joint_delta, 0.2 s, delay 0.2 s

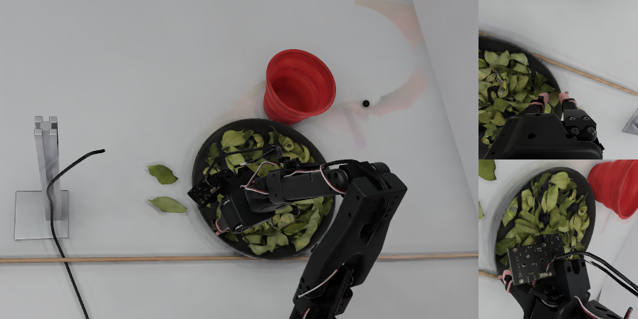R joints -12 -1 46 15 102, 168 54 67, 0 13 -99, -34 93 12, 14. Camera -32 257 753, 38 -30 -87, -12 -95 27

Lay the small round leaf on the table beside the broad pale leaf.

R373793233492487498
